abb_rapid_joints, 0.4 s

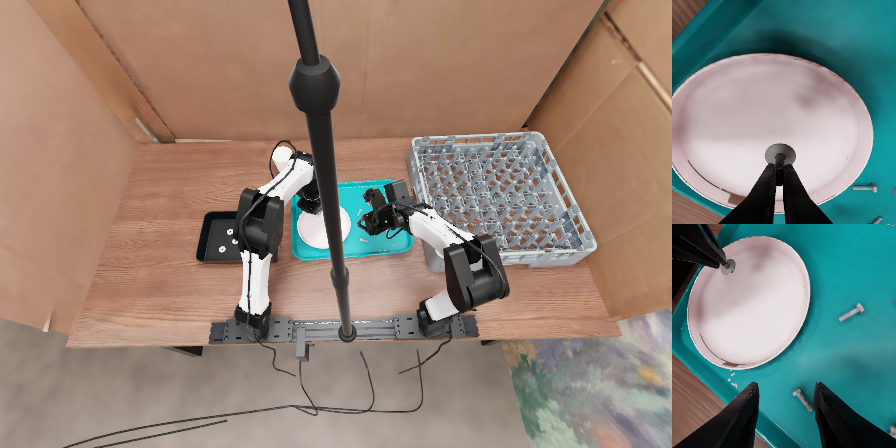R joints 18 84 47 -23 -25 -5, 309 -77 103, 33 54 -77, 55 -77 -31, 33. L joints -24 121 98 -67 4 -80, 370 76 78, -1 -7 -100, 83 -56 3, 3. Camera -187 10 989, 49 0 -87, -2 -100 -2
T_ROB_R: MoveAbsJ [18.0,84.3,46.9,-22.7,-25.1,-5.3], vmax, fine, tool0;
T_ROB_R: g_MoveTo 33.0;
T_ROB_L: MoveAbsJ [-24.5,120.8,98.4,-66.5,3.9,-80.0], vmax, fine, tool0;
T_ROB_L: g_MoveTo 3.1;

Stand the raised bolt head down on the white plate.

T_ROB_R: MoveAbsJ [17.6,88.6,53.1,-27.2,-23.6,4.3], vmax, fine, tool0;
T_ROB_R: g_MoveTo 33.7;
T_ROB_L: MoveAbsJ [-23.7,123.1,94.0,-62.5,1.4,-79.2], vmax, fine, tool0;
T_ROB_L: g_MoveTo 0.0;
